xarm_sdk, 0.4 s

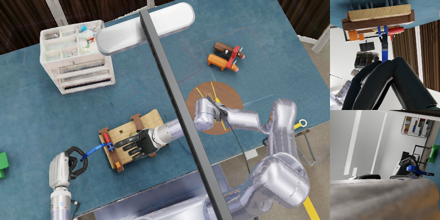R 297 106 185, 25 91 33, 26 26 -93, 17, tips -12 99 108, -31 111 139, -31 74 86, -43 74 67, -58 71 57. L 317 211 119, 23 -95 -23, 97 20 14, 8, tips 17 99 109, 43 104 136, 34 77 77, 47 83 63, 62 81 51. Camera -24 59 1262, 33 -12 -94, -35 -94 0
right.set_servo_cartesian([297.4, 106.4, 184.9, -70.5, -9.7, -18.7])
right.set_gripper_position(147)
right.move_thumb(-11.7, 98.8, 108.2)
right.move_index(-31.0, 110.9, 139.4)
right.move_middle(-31.2, 74.1, 86.2)
right.move_ring(-42.6, 74.2, 67.1)
right.move_little(-58.4, 71.2, 57.1)
left.set_servo_cartesian([317.3, 210.8, 118.7, 148.5, 74.1, 71.2])
left.set_gripper_position(72)
left.move_thumb(16.6, 98.9, 108.6)
left.move_index(42.5, 104.2, 136.4)
left.move_middle(33.7, 76.9, 77.0)
left.move_ring(46.7, 83.5, 62.6)
left.move_little(61.6, 80.7, 51.3)

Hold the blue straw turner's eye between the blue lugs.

right.set_servo_cartesian([310.4, 106.2, 206.4, -70.7, -16.8, -14.5])
right.set_gripper_position(233)
right.move_thumb(-12.0, 98.6, 108.9)
right.move_index(-31.1, 111.8, 139.8)
right.move_middle(-31.2, 74.1, 86.0)
left.set_servo_cartesian([328.9, 224.2, 74.2, 175.8, 75.0, 91.7])
left.set_gripper_position(0)
left.move_thumb(17.0, 98.6, 109.5)
left.move_index(42.6, 104.5, 136.6)
